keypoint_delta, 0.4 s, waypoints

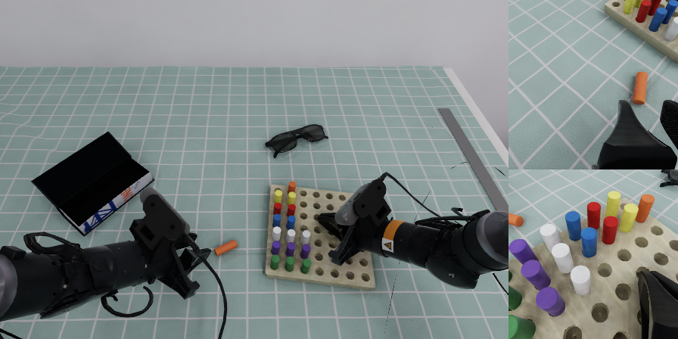R 141 529 309, -61 55 57, 69 1 73, 0. L -86 501 240, 55 67 50, 68 -1 -73, 30. Camera 554, 1 78 63, 100 -2 0

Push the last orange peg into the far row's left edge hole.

R500500501504508495504508495 L492512501517494477523490495
